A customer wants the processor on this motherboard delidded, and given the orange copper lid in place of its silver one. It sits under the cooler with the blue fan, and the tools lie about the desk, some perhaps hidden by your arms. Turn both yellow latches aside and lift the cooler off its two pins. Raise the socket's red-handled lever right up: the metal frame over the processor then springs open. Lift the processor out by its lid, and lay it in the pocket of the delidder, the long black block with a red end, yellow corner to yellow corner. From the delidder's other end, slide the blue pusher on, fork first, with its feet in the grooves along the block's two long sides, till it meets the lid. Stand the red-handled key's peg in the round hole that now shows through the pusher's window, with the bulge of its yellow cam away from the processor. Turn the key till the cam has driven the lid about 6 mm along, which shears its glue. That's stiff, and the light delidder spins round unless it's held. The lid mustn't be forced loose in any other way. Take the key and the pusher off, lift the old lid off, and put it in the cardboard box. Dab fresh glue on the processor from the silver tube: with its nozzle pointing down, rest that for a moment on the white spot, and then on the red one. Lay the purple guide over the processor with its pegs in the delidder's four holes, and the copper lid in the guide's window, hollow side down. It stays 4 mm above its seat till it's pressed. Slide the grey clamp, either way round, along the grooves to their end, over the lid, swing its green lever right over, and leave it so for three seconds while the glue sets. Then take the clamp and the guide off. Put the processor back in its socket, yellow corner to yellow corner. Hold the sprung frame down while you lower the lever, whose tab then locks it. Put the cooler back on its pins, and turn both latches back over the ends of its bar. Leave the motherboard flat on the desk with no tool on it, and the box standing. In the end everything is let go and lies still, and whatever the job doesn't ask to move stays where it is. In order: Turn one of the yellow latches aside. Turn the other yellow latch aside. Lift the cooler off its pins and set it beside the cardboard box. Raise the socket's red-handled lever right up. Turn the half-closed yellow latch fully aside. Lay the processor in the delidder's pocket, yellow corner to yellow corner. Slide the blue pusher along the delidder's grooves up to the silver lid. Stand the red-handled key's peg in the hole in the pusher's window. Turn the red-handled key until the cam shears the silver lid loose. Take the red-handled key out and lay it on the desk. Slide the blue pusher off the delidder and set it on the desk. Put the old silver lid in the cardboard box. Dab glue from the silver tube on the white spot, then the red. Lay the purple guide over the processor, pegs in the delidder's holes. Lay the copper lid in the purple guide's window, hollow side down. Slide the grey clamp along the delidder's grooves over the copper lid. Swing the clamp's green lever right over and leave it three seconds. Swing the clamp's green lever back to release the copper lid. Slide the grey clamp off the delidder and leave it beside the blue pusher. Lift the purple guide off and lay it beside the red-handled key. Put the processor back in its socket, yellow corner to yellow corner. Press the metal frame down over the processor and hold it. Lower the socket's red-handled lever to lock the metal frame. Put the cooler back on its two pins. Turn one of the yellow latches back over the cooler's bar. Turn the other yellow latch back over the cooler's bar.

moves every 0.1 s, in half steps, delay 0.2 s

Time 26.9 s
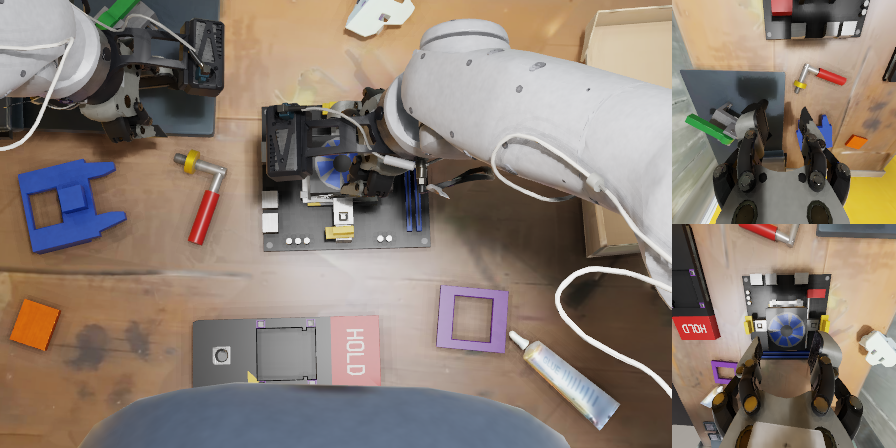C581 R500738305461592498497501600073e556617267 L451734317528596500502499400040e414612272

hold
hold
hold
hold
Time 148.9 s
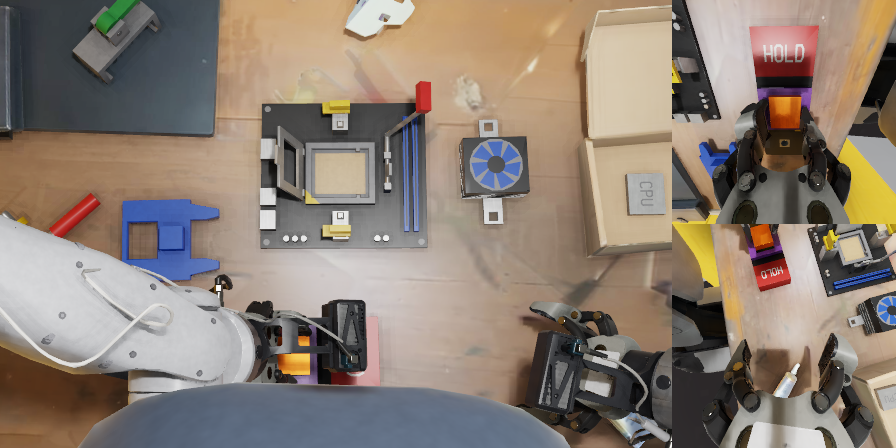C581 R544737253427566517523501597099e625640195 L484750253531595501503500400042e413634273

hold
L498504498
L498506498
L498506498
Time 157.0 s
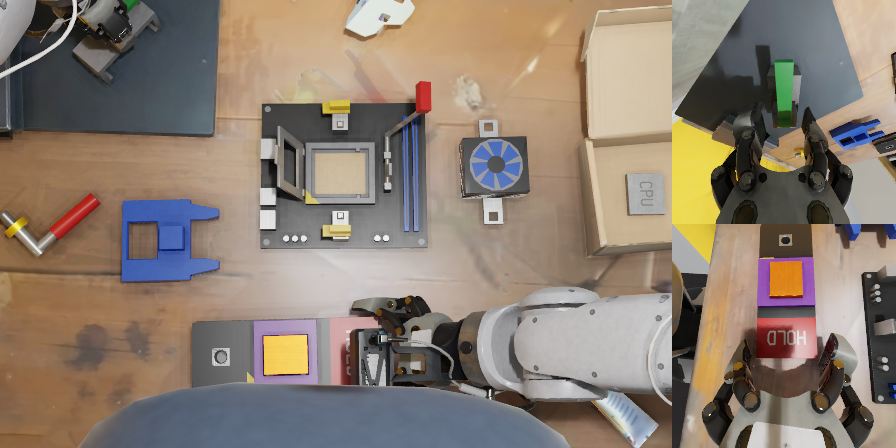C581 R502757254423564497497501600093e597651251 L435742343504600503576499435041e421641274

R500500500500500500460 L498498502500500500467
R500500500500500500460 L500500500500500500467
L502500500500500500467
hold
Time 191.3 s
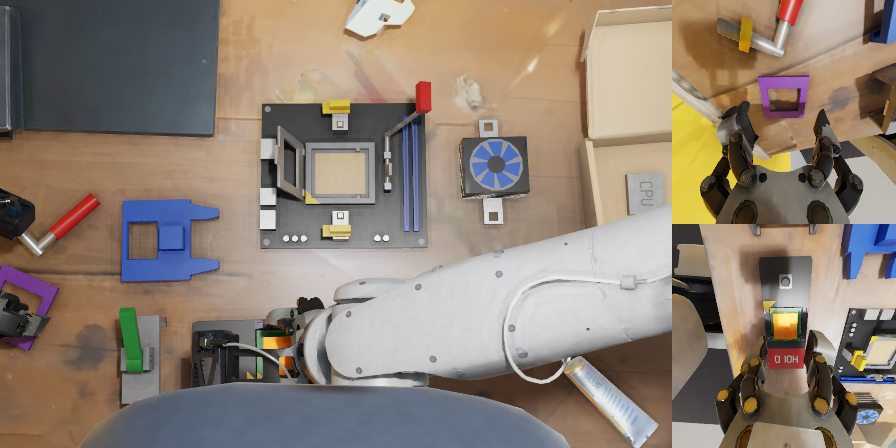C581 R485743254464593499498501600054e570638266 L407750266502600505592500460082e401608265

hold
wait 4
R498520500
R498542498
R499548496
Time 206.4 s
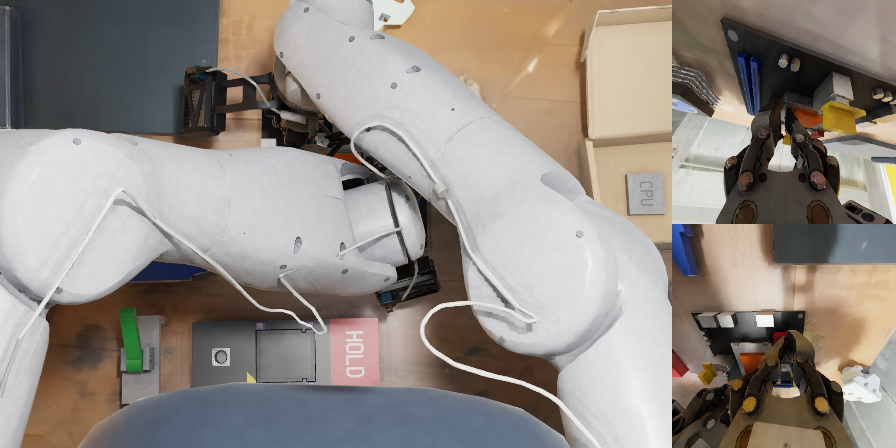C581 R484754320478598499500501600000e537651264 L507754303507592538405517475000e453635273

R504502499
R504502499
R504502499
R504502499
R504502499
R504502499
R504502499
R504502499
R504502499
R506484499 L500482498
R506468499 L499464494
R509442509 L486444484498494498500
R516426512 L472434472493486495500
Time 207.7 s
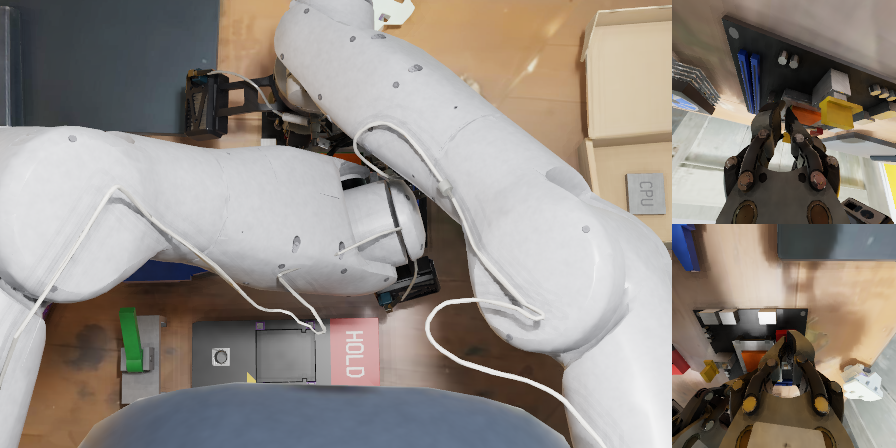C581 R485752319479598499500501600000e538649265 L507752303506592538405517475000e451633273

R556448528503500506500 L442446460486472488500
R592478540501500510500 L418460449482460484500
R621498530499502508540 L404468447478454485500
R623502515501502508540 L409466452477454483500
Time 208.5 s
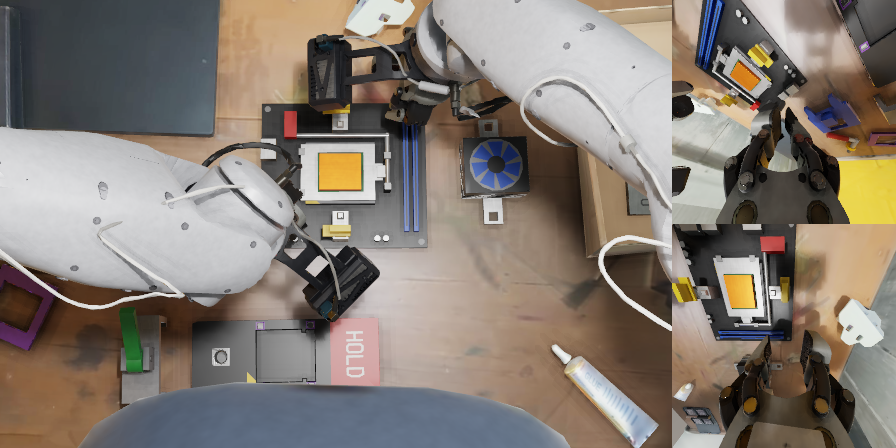C581 R516743323470596499498501600049e566636267 L479736289510598518435520426000e417619273

R601504442499502508516 L412492551473434478526
R588504433499502508505 L414492550473436478526
R559502445499502508500 L431496538479450483518
R537500463 L446498530486462488500
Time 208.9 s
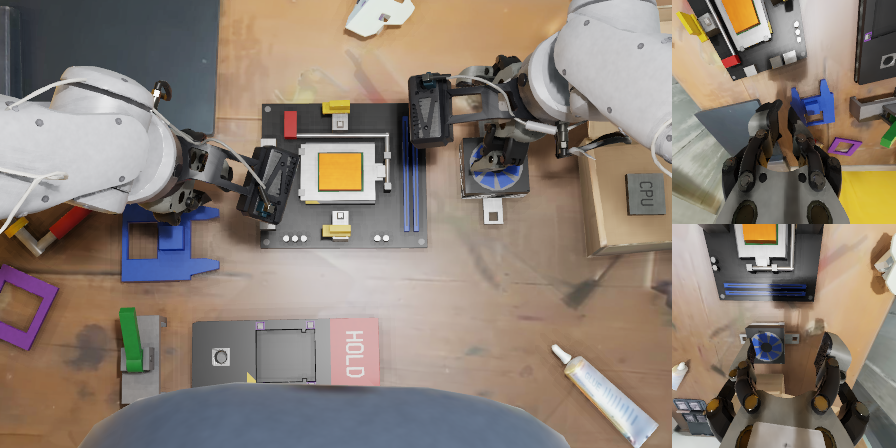C581 R537744313465594498497501600087e585632261 L461733297522598503478508403014e398619266

R514498484 L475500512491482493500
R504498497 L491500505498494498500
R499496504
R499496504
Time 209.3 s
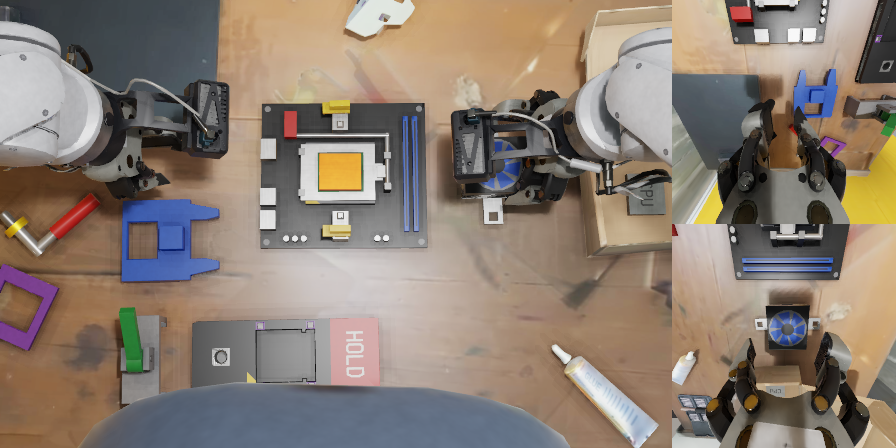C581 R544745306462593498497501600088e594630256 L452733302528596500500500400024e390621262

R499498504
R498498502
R498498502
R498498502
R499498504
R499498504
R499498504
R498498502
R498498502
R492524503
R488552504
R486554498
R486542498
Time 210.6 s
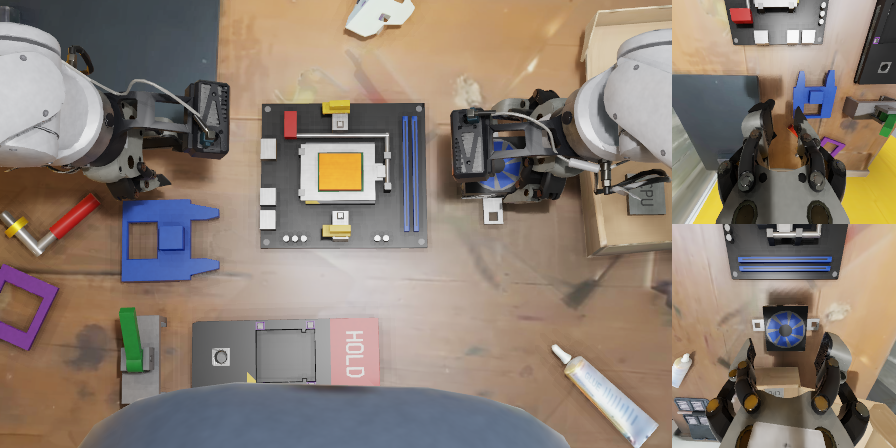C581 R544748307462593499498500600088e593632257 L452733302529596500501500400024e390621262

R490520503
R494506503
R495498505500500502460
R494498503500500502460
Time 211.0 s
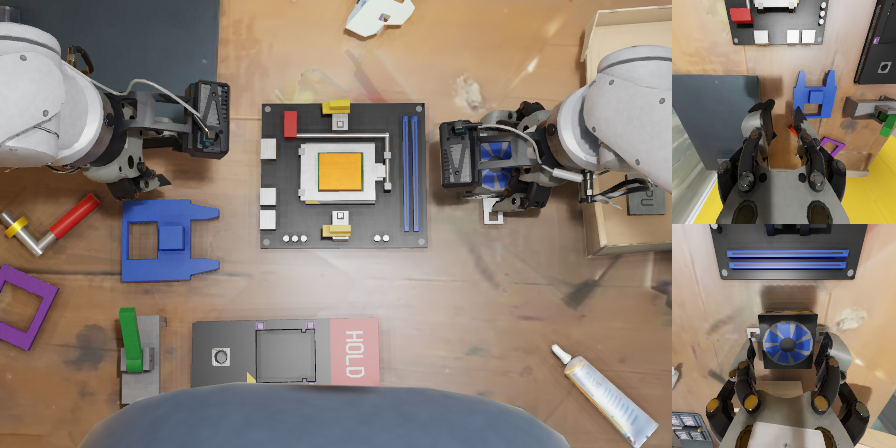C581 R543755306463593498498501600088e590637259 L452733302529596500501500400024e390621262

R494498501500500500460
R494498501500500500460
R496498501500498502460
R496498503500500502460
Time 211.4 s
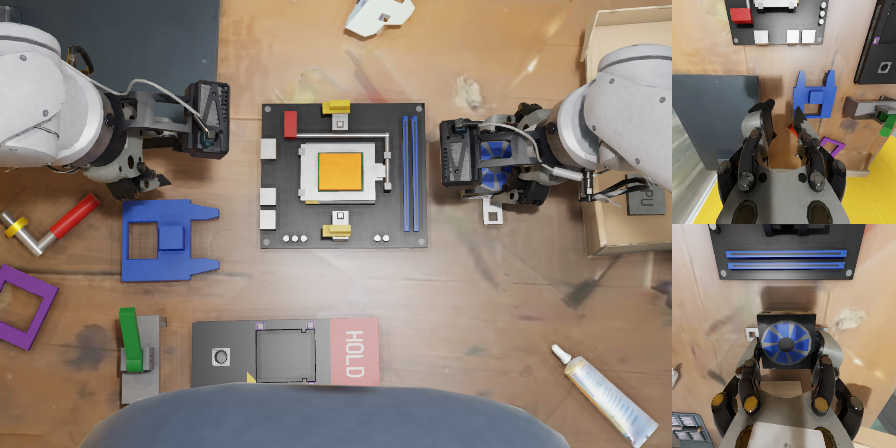C581 R543755306462593498498501600070e590637259 L452733302529596500501500400024e390621262

R496498503
R496498503
R496498503
R496498503
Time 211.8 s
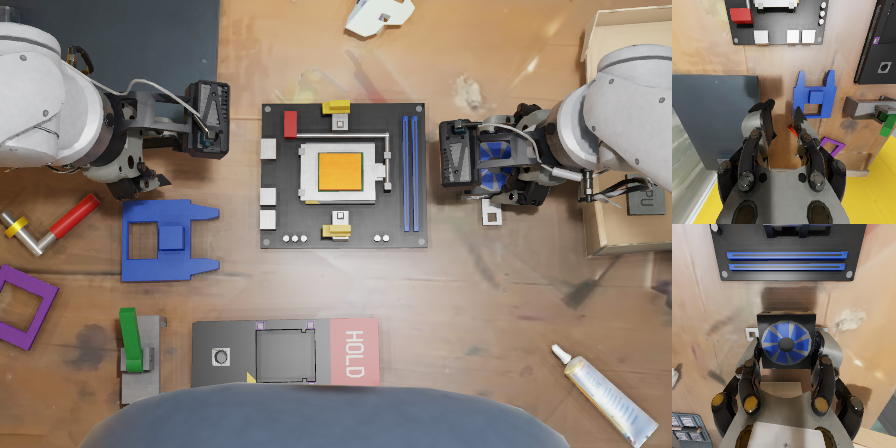C581 R542755306462592498498501600070e590637259 L452733302529596500501500400024e390621262

R496498503
R498498502
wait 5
R498492502
R498484502
R496464501
R496448501
R454444502
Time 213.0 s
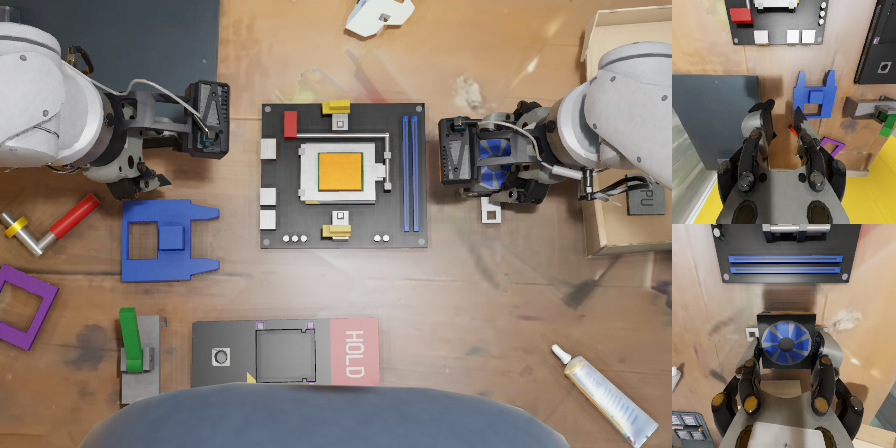C581 R542753306462592498498501600070e590636258 L452733302529596500501500400024e390621262

R413448502
R382456496
R380466496
R380476496
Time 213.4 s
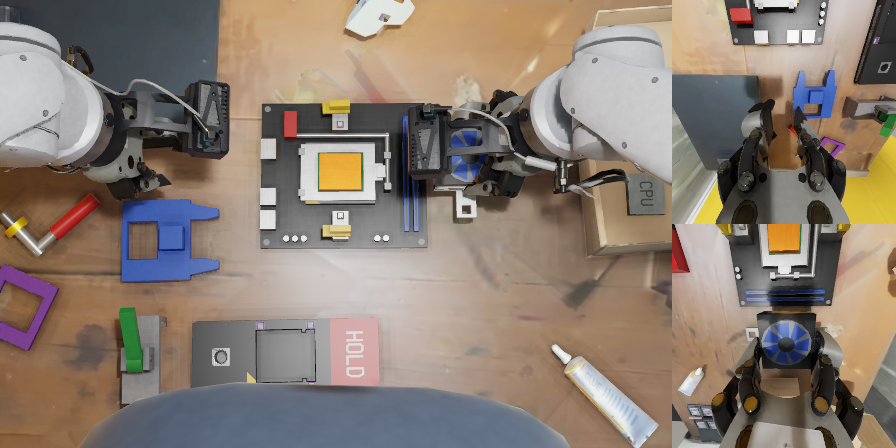C581 R531743306462592499499501600070e588630260 L452733302529596500501500400024e390621262

R378480497500498500490
R395494496
R408504495502500500490
R453522496
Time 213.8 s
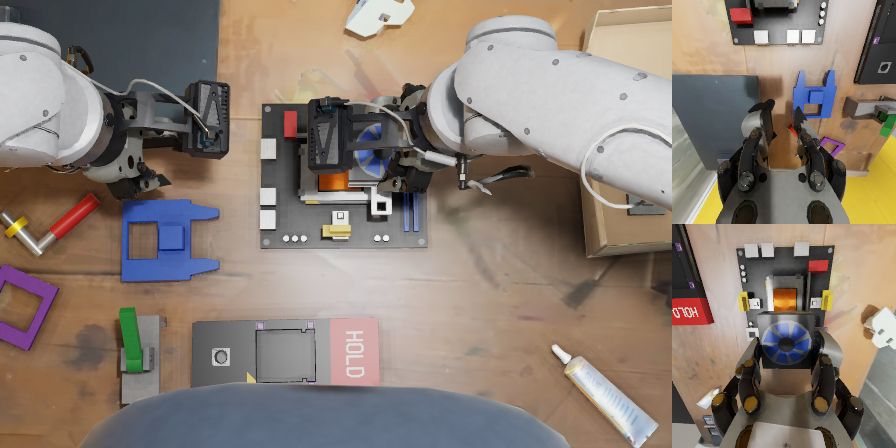C581 R507738306462592499499501600070e577629264 L452733302529596500501500400024e390621262

R481532495
R502526500
R502512498
hold
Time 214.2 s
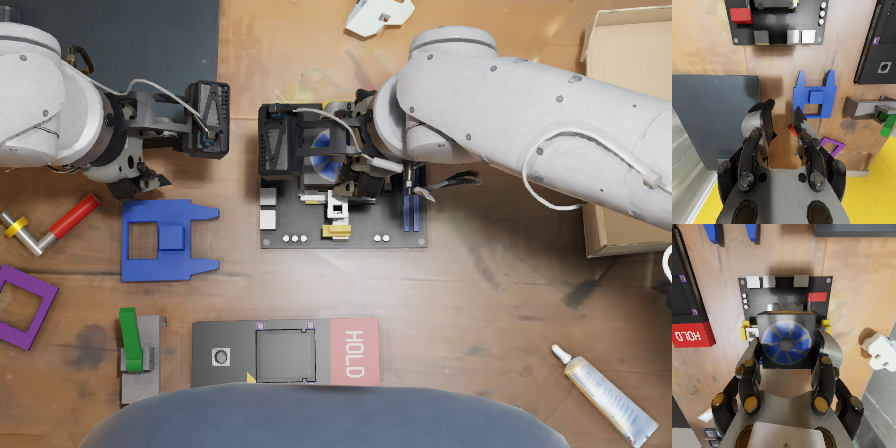C581 R498742306461592500500500600070e570632267 L452733302529596500501500400024e390621262

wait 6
R502508500
R504516499
R504520497
R502518498
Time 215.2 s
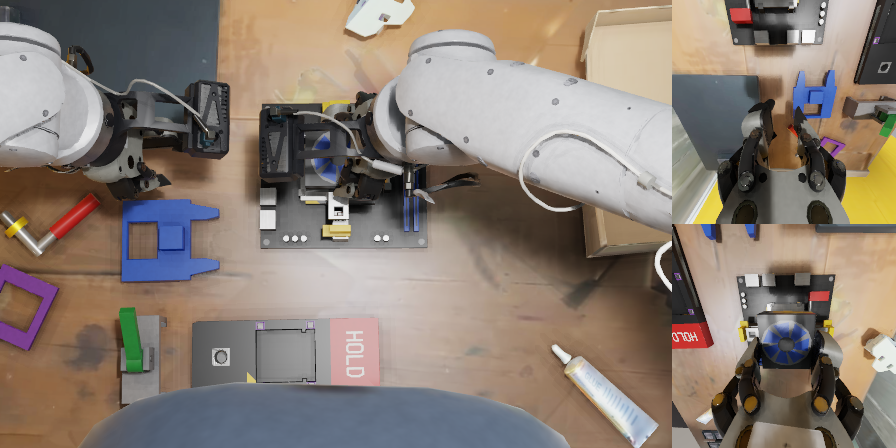C581 R499743306462592500500500600070e569633267 L452733302529596500501500400024e390621262

R500518500
R500516500
R500510498
hold
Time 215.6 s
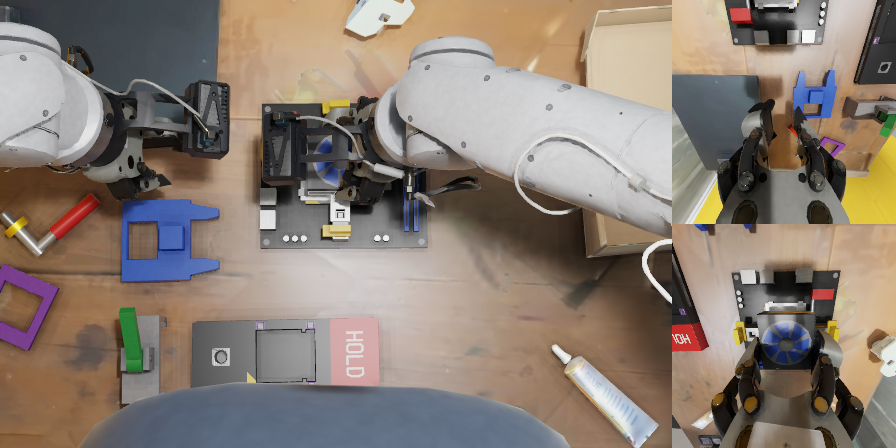C581 R499747306462592500500500600070e569636267 L452733302529596500501500400024e390621262

R500504500
R500506500
R500504500
hold
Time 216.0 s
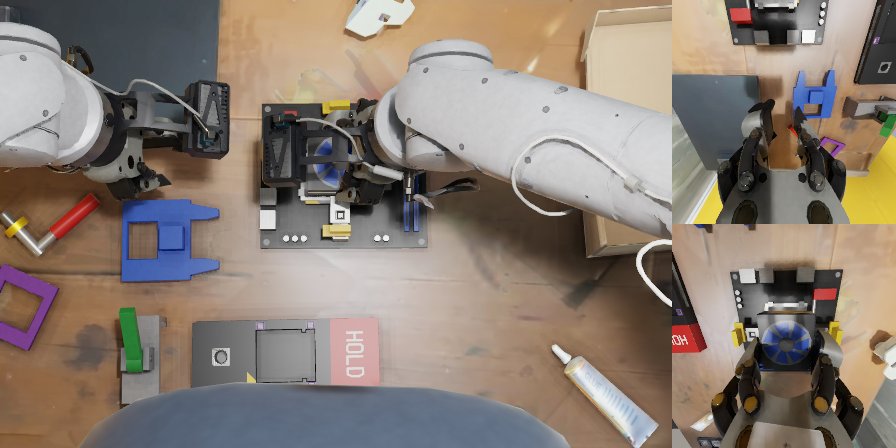C581 R499748305462592500500500600070e568636267 L452733302529596500501500400024e390621262

R500500500500500498515
R500500500500500498515
R500500500500500500513
hold
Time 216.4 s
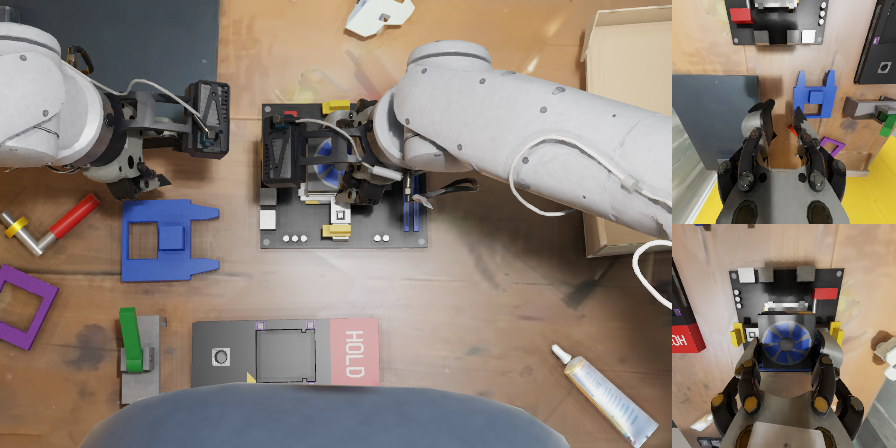C581 R499749305462593500500500600076e568637267 L452733302529596500501500400024e390621262

hold
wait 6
R500480500
R500462500
R516440500
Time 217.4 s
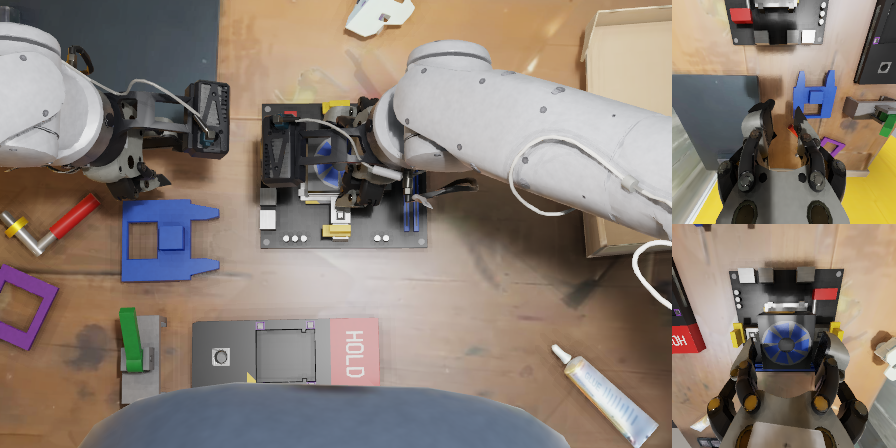C581 R499748305462593499500500600084e568636267 L452733302529596500501500400024e390621262

R534428495500500498500
R568438482501498494500
R591452469501498494500
R559488443498500488460
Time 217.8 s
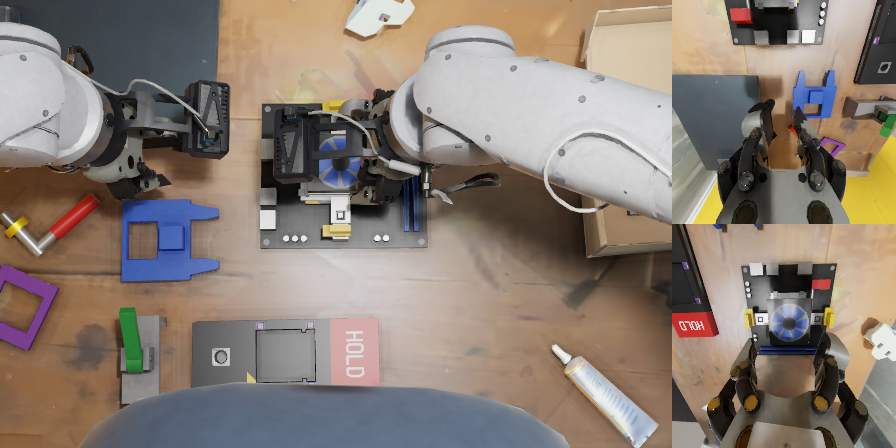C581 R504737304464593499499500600084e574628265 L452733302529596500501500400024e390621262

R508512428500500486460
R450532430499496490460
R422544450497496492474
R427536468497496496486
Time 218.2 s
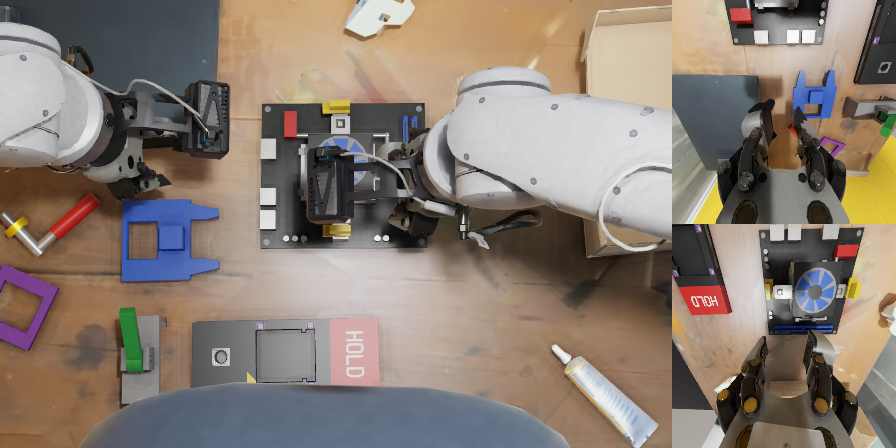C581 R512736294472596500499499600046e580622263 L452733302529596500501500400024e390621262

R447524479498496498495
R475512491
R488504498
R496500501
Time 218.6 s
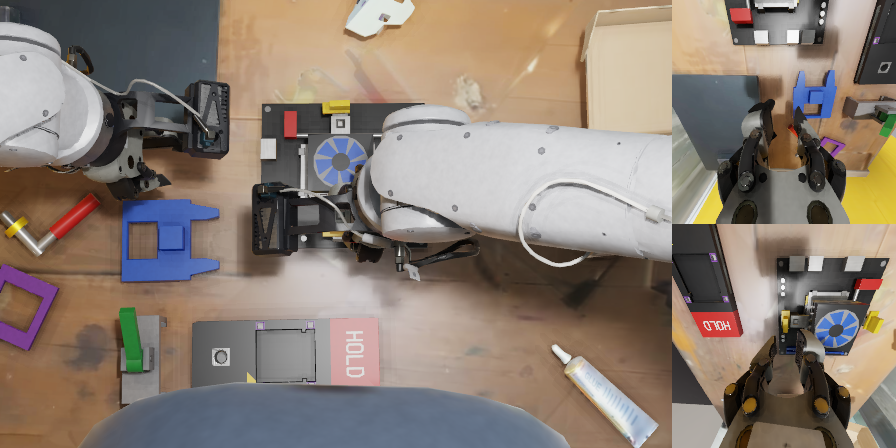C581 R501742288475597499498501600026e570626266 L452733302529596500501500400024e390621262

R496498499
R496498499
R496500499
R496500499
R496498499
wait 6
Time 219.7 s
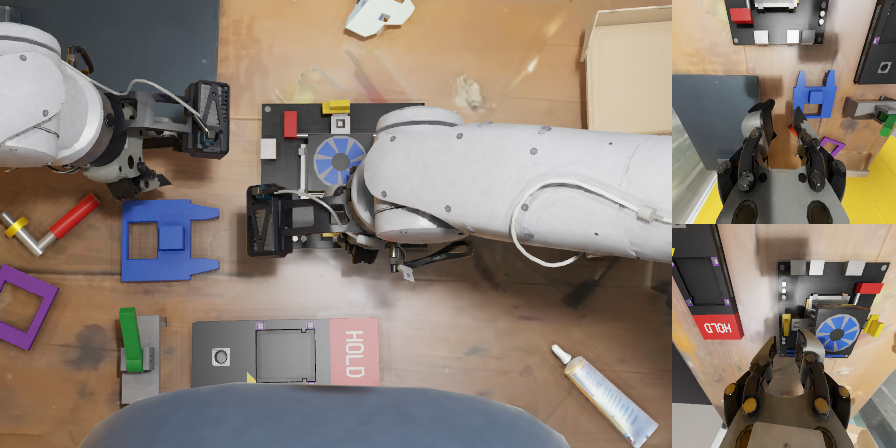C581 R500742288475597498497501600026e569627266 L452733302529596500501500400024e390621262

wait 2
R498518500
R496534501
R498540498
R500536498
R502522498
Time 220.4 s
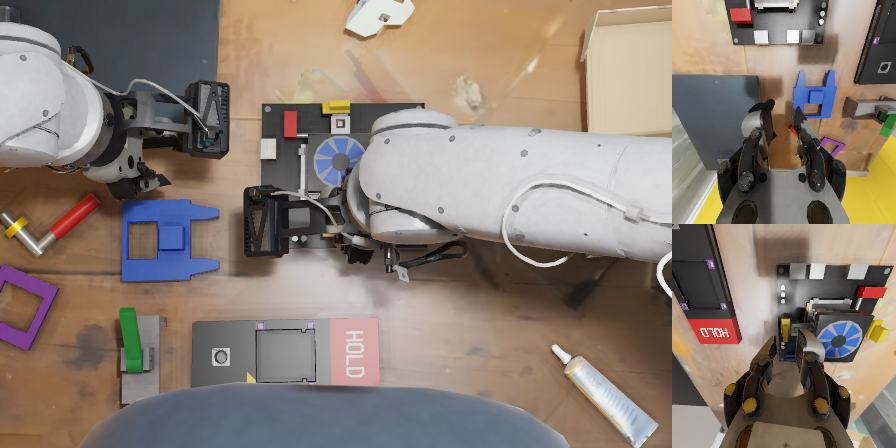C581 R499746288475597499497501600026e568629267 L452733302529596500501500400024e390621262

R504510499
R502504502500500500474
R502502500500500500474
R504502497500500500486
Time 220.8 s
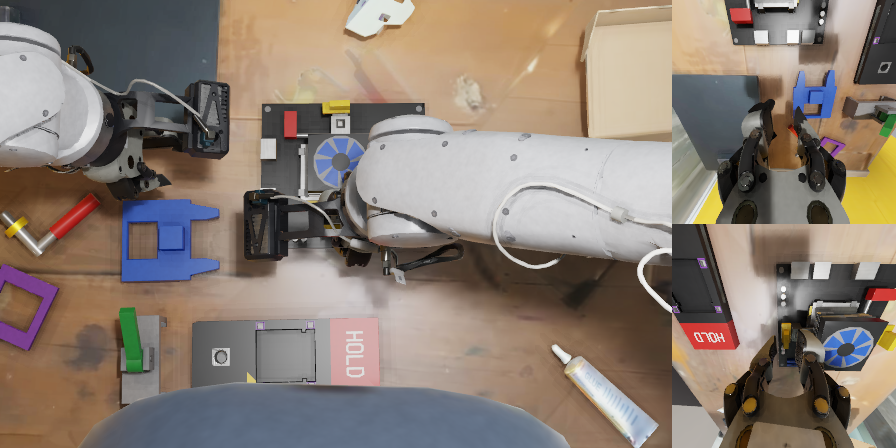C581 R499749288475597498498501600020e567632267 L452733302529596500501500400024e390621262

R504502499502500500494
R502502500500500498494
R502502500500500498494
R502502500500536500494
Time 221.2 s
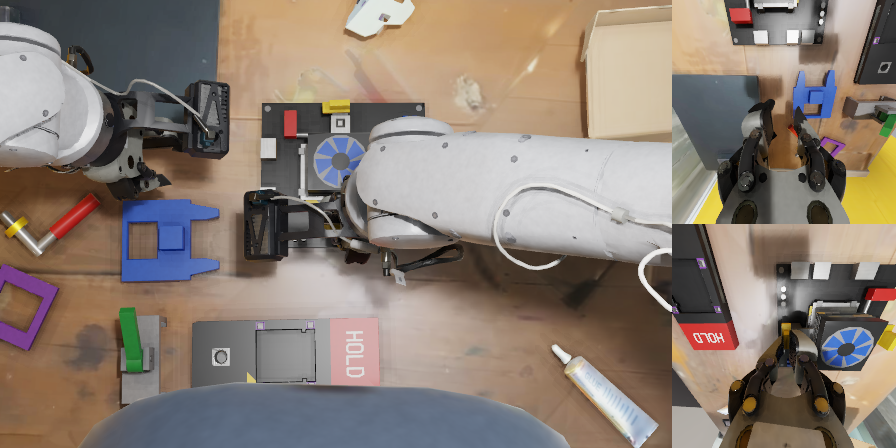C581 R499749288475597499498501600007e567632267 L452733302529596500501500400024e390621262

R502502500500572500494
R504502499500584500494
R504502497500584500494
R504502497498584500494
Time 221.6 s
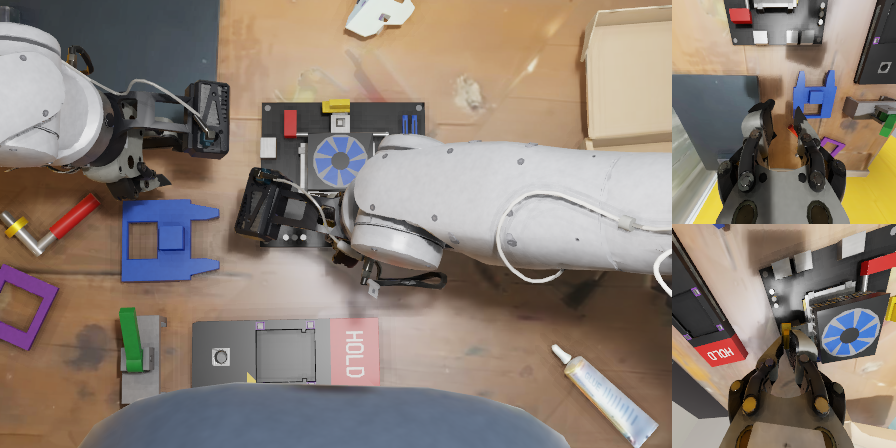C581 R499749288476597508532500595007e569634267 L452733302529596500501500400024e390621262

R499502496498584502494
R497502496500584502494
R495502495500584502494
R495502495499584504494
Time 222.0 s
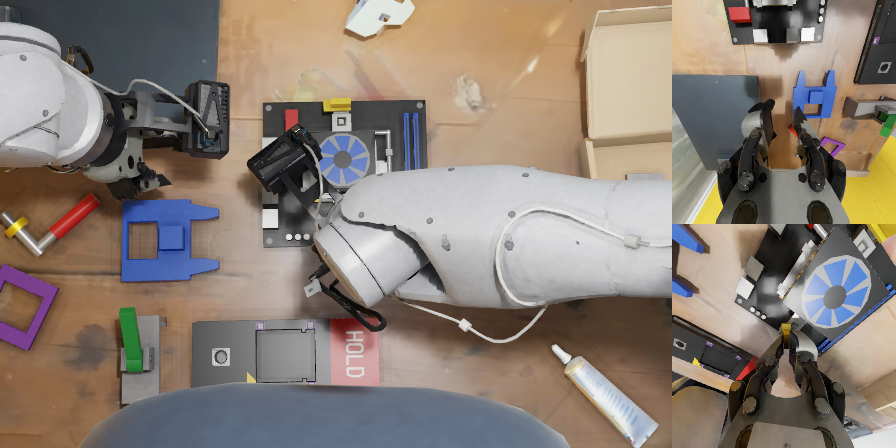C581 R500749289487597521583499556007e572642265 L452733302529596500501500400024e390621262

R493502495499584504494
R502502498500560498494e443454522
R512502502501542494494e458468514
R512502502503522494518e475482508
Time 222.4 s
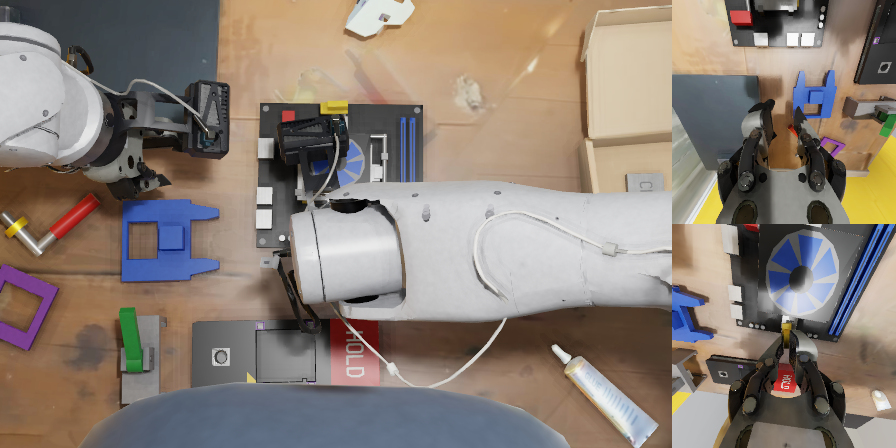C581 R498749288494597524599503512007e569647265 L452733302529596500501500400024e390621262

R508504503501502496518
R506504501500500498514
R503502504
hold
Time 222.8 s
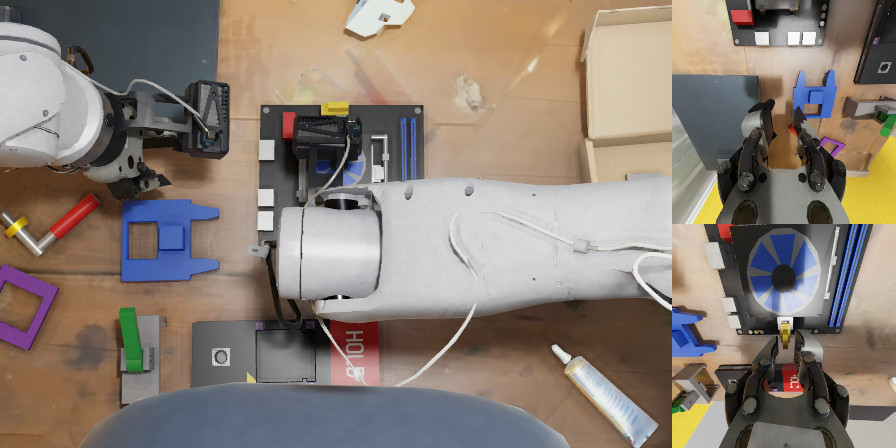C581 R499749288499597525600501499022e565644267 L452733302529596500501500400024e390621262

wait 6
R502478500
R502458500
R527436506508492501500
R558426508514486502500e547404491
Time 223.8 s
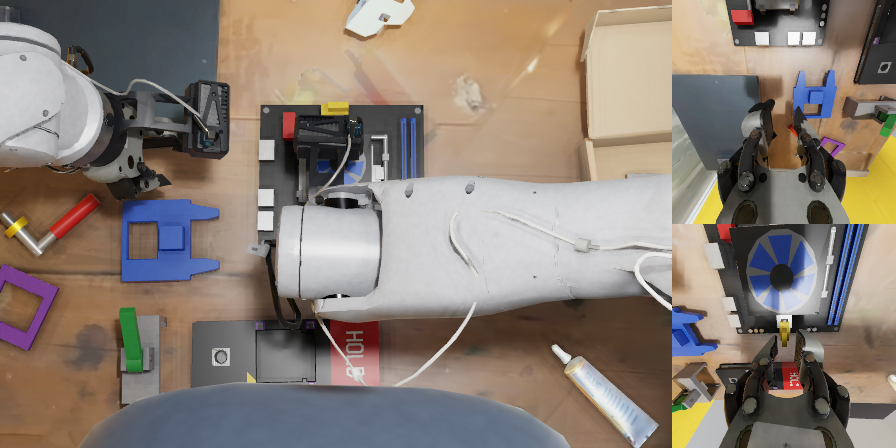C581 R500747287500597524600501498024e566641267 L452733302529596500501500400024e391621262

R596442509521480503500e570392478 L526496511500500502500
R625456513526476500500 L549490521501502506500
R640474505522478501500 L588488538501504510500
R638480503523478503500 L612490551500502512500
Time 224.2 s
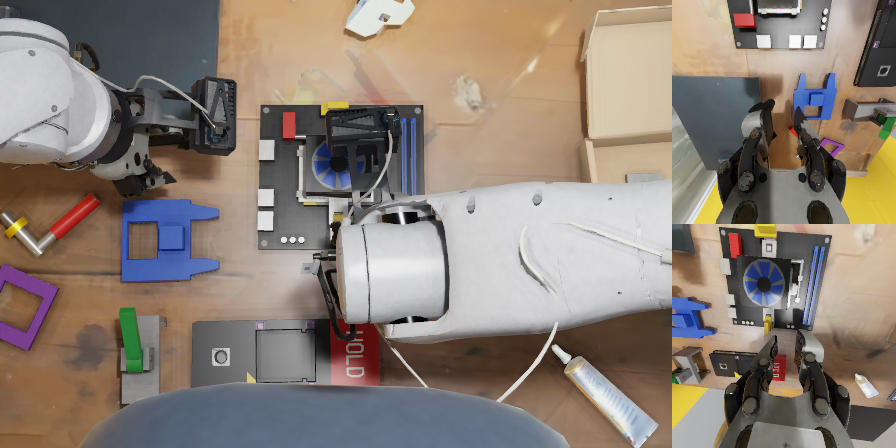C581 R512735289494593536599502511024e575624264 L455732303527596500501499400024e394621264

R609488499516484500500e558446454 L627502553501502510500
R576494497512490500500e532462467 L625516553501502510500
R535496503508492501500 L618536548500502512500
R516500498 L616548547500502512500
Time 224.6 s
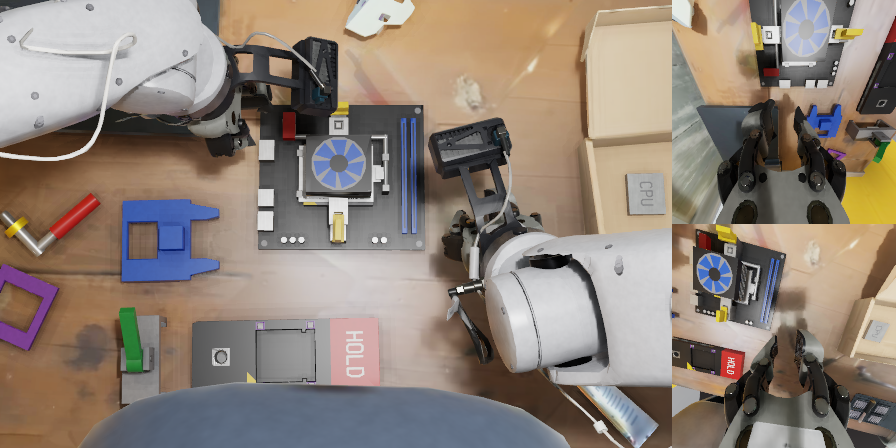C581 R535732290486587547596501527024e591613255 L477732313519598500500500400024e415624273

L581546531501502508500
L551536519501500504500
L516520510
L506508501
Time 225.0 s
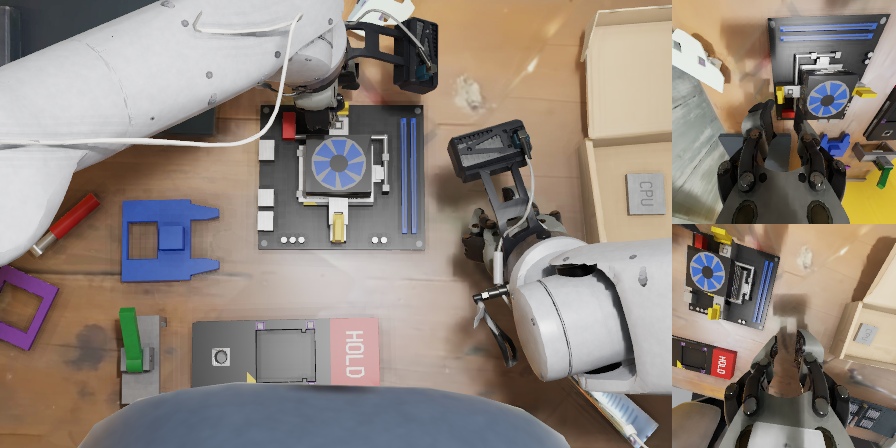C581 R538731290485586549596500529024e592611253 L497739321513599499499500400024e440635275

hold
hold
hold
hold
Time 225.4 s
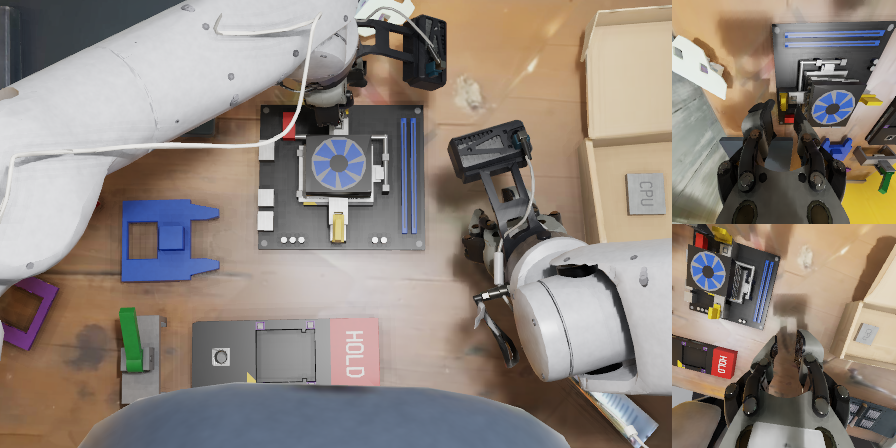C581 R538731290485586549596501529024e592611253 L498741322512599499499500400024e444638275

L500518502
L499534504
L500538500
L502532500
L502518500
L500506500
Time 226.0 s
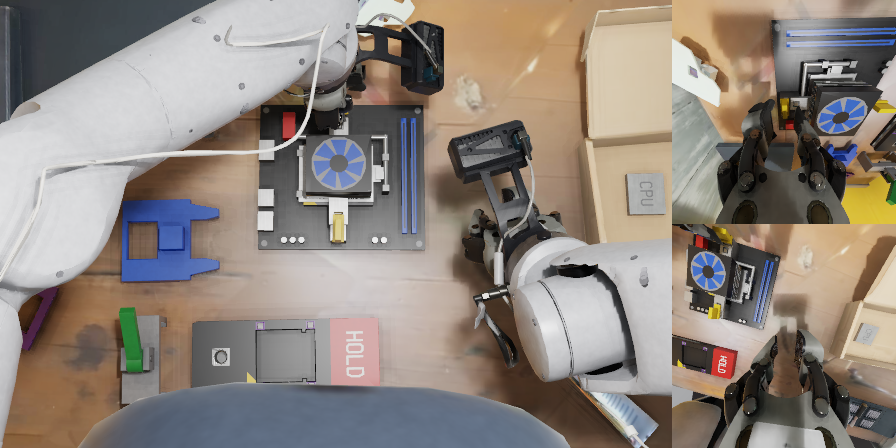C581 R538731290485586549596501529024e592611253 L498747323512599499499499400024e446643273

L500500500500500500475
L500500500500500500475
L500500500500500500487
L500500500500500500493
